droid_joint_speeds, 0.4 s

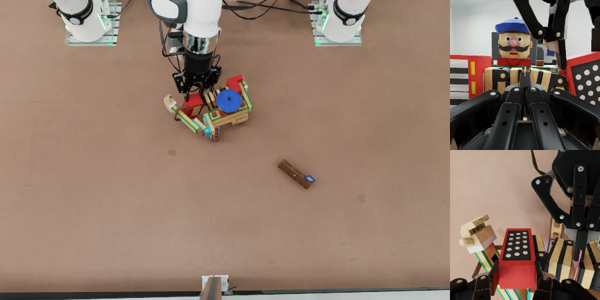R joints 71 15 -18 -112 -24 129 -135, 428 -62 215, 34 -16 -93, -34 90 -28, 45. L joints -67 60 -17 -87 101 61 -146, 382 -7 180, 90 35 27, 35 -93 5, 1. Camera 885 16 1050, -32 2 -95, 1 100 2

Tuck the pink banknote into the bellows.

[0.00, 0.00, 0.00, 0.00, 0.00, 0.00, 0.00, 0.96, 0.01, 0.00, -0.01, 0.00, 0.01, 0.00, 0.00, 1.00]
